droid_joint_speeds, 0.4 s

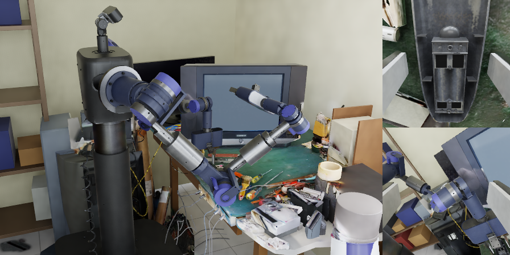R joints 130 -71 -62 -88 103 110 -15, 440 -241 438, -11 99 -2, 85 8 -52, 70. L joints 43 106 -42 -67 -27 107 19, 414 7 25, 1 -1 -100, -100 -2 -1, 62. Camera -344 -1654 876, 35 87 -34, 93 -38 0

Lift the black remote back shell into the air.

[0.00, 0.00, 0.00, 0.00, 0.00, 0.00, 0.00, 0.23, -0.07, -0.09, 0.18, 0.01, -0.22, -0.07, -0.12, 0.38]
